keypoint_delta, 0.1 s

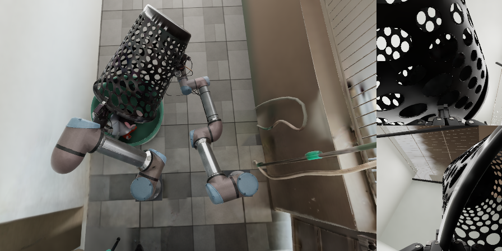R -447 1079 424, 38 -46 80, 33 88 35, 8. L -83 1174 799, -12 -97 20, 99 -14 -5, 0. Camera 1731, 0 97 25, 100 0 0

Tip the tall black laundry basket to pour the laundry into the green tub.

R497530503485489496481474494 L479470515498502509489504509
